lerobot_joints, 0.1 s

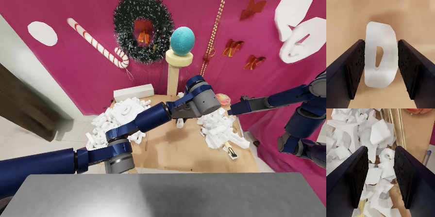R joints -54 62 98 -137 51 138 20, 464 -345 127, 47 8 -88, 18 -98 0, 26. L joints -130 -139 149 -58 -1 112 -73, 454 -89 71, 27 0 -96, 3 -100 1, 33. Torso joints 281. Base. Head 0 49. Camera 120 2 550, 66 -1 -75, -1 -100 0
{"right_j1.pos": -54.5, "right_j2.pos": 61.7, "right_j3.pos": 98.1, "right_j4.pos": -136.6, "right_j5.pos": 50.7, "right_j6.pos": 137.8, "right_j7.pos": 19.6, "right_grip.pos": 31, "left_j1.pos": -130.4, "left_j2.pos": -139.1, "left_j3.pos": 149.3, "left_j4.pos": -58.2, "left_j5.pos": -0.7, "left_j6.pos": 111.7, "left_j7.pos": -72.6, "left_grip.pos": 39, "t1.pos": 281.2, "forward.pos": 0.0, "left.pos": 0.0, "turn_left.pos": 0.0, "pan.pos": 0.0, "tilt.pos": 48.6}

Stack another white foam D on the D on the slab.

{"right_j1.pos": -54.5, "right_j2.pos": 61.7, "right_j3.pos": 98.2, "right_j4.pos": -136.6, "right_j5.pos": 50.7, "right_j6.pos": 137.8, "right_j7.pos": 19.6, "right_grip.pos": 29, "left_j1.pos": -131.2, "left_j2.pos": -132.9, "left_j3.pos": 147.7, "left_j4.pos": -72.7, "left_j5.pos": -3.4, "left_j6.pos": 118.9, "left_j7.pos": -63.7, "left_grip.pos": 26, "t1.pos": 281.2, "forward.pos": 0.0, "left.pos": 0.0, "turn_left.pos": 0.0, "pan.pos": 0.0, "tilt.pos": 48.6}
